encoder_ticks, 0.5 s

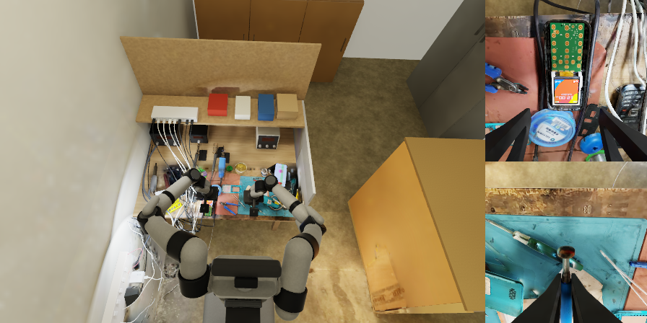R joints -34 23 -47 -81 -58 -53 -76, 425 -41 41, -4 -1 -100, -3 100 -1, 9. L joints -49 42 -60 -82 -61 -56 -50, 422 192 77, -1 0 -100, 1 100 0, 60. Camera -110 21 1369, 51 0 -86, 5 -100 3
1657,2310,1508,1130,1384,1450,1188,9,1491,2526,1367,1118,1352,1406,1479,60

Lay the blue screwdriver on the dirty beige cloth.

1696,2236,1541,1165,1308,1656,1182,0,1491,2526,1367,1118,1352,1406,1479,60
